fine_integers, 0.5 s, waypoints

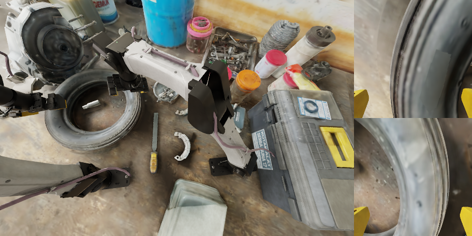R 345 158 96, 14 28 -95, 22 -94 -25, 94. L 290 482 86, 18 6 -98, 19 -98 -3, 93. Camera 44 1 542, 34 -8 -94, -10 -99 5
34543,15816,9648,-28447,-2869,-2530,9363,28972,48202,8568,-30681,-2972,-2848,9336

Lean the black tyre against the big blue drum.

34111,15527,4737,-29005,-2774,-1882,9373,28590,47320,4924,-31057,-2911,-2170,9400
